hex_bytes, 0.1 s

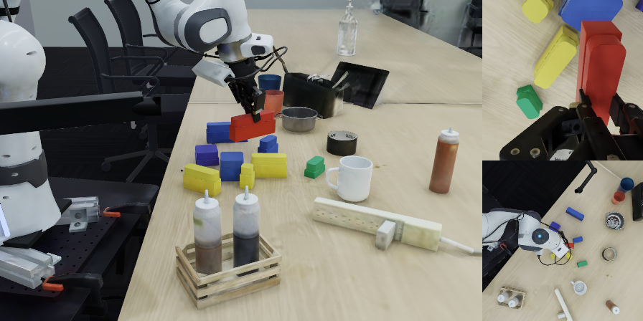R 32 395 1178, 23 96 16, -55 -1 84, 24. Camera 554, 0 40 91, 100 0 0

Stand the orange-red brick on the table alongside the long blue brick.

7FF8927FF81780484FFFF
